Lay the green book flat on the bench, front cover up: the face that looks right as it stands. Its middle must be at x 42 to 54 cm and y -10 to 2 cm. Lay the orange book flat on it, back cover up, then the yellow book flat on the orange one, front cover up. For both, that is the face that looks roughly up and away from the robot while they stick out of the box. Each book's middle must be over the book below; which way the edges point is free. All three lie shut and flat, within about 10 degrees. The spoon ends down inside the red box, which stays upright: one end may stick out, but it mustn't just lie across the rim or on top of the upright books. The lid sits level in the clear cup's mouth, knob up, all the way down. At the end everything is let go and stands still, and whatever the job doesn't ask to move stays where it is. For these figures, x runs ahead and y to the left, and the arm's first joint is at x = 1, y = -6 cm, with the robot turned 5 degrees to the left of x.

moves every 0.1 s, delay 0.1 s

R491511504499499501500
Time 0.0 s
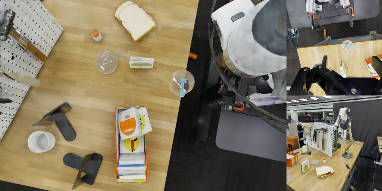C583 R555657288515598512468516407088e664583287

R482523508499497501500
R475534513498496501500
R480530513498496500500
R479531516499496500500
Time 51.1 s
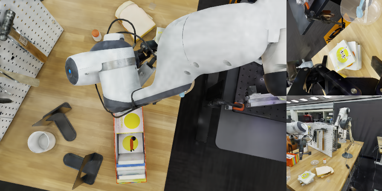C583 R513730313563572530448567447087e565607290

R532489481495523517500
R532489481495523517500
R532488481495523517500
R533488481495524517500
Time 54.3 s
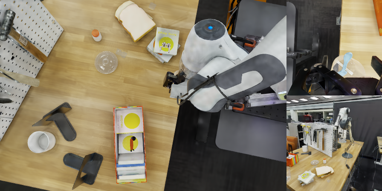C583 R537734281496595469401500515087e605579294

hold
hold
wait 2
R498510497500500500460
R497519494500500500460
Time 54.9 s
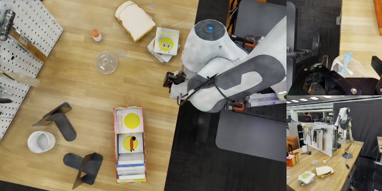C583 R537735281496595469401500515086e604579294

R498519494500500500460
R498515496501499499460
R498509498501499499460
R498503499500499500460
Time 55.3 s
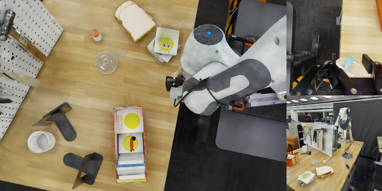C583 R537739280496595469401500515052e599581293

R499500500500500500460
R499499500500500500462
R500499500500500500471
R500499500500500500480
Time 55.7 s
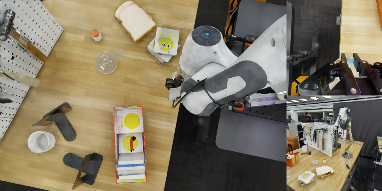C583 R536740280496595469401501515019e598581292

R500489497500500500481
R499480494500500500481
R499460491505502499490
R500443487509504498490
R500431482514505498490
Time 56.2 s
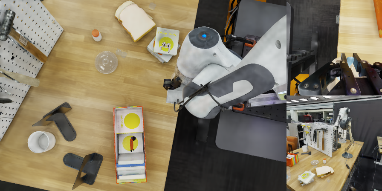C583 R534736279496596473401500513019e602580293

R502425478518505497490
R497444475518503498490
R488465475518501498490
R479485476516499498490
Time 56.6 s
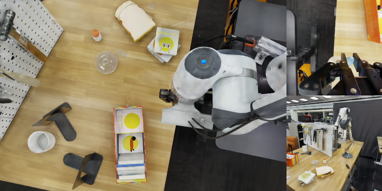C583 R530719270497599488401499513019e615576294

R481498486512500497490
R475507487511499497490
R470511485512498496490
R465512480513496496490
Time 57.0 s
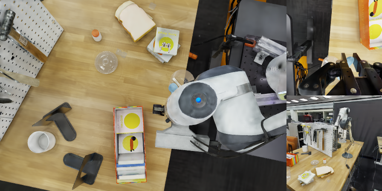C583 R524716263496600499400496509019e613577292

R471511483511498496490
R470511481511498497490
R469511479513497497490
R465511476514496498490
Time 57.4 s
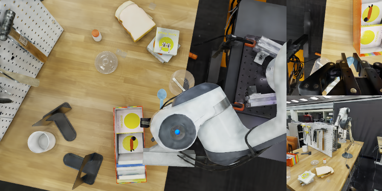C583 R516718256498600509400497503019e602580288

R471509480512497498490
R469510480512497498490
R467511481514497498490
R462511478515496499490
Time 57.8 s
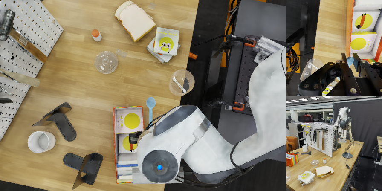C583 R508720248498598518400499496019e592585284

R468510483513498499490
R470519484511498500490
R470526487511499500490
R469532488512499500490
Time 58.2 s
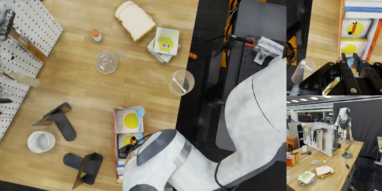C583 R500723240498596527400500491019e583593278

R473540491510500500490
R478543494508501501490
R482542499506501501490
R485534503505502501490
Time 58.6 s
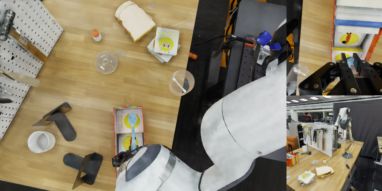C583 R495735235498595532401502488019e575602272

R487527504504502502490
R489521505504502503490
R491518505504501503490
R492515505503501503490
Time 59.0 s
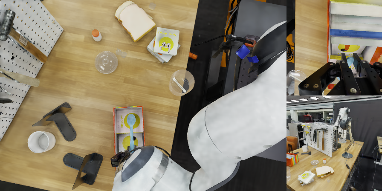C583 R493743234499594533401503489019e571609269

R493513505503501503490
R493511506503501503490
R493510507503501503490
R493510507503501503490
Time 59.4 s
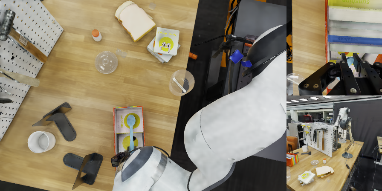C583 R493747234499594533401503489019e569611268

R493510507503501503490
R494507507504501503490
R494504506504501503490
R494502506503501503490
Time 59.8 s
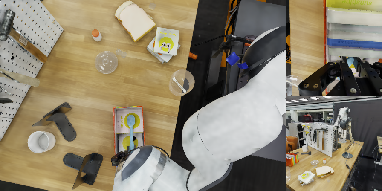C583 R493750234499594533401503489019e568612268

R494501507503502503490
R494500508503502503490
R495501508503501503490
R496501506503501502490
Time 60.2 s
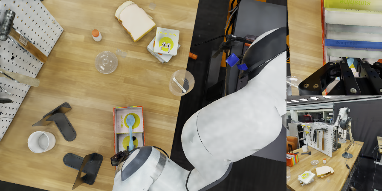C583 R492750234498594534401502489019e568613267

R498501503
hold
hold
hold
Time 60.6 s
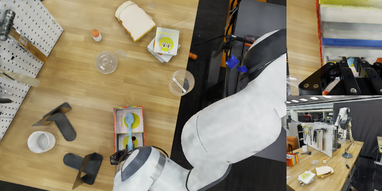C583 R491750235497594535401500490019e568613267

hold
hold
hold
hold
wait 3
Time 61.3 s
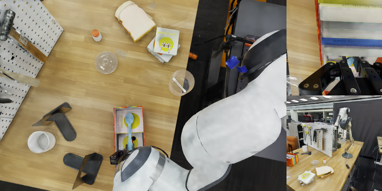C583 R491750235497593536400500490019e568613267

hold
R500500500500500500526
R500500500500500500526
R500500500500500500526
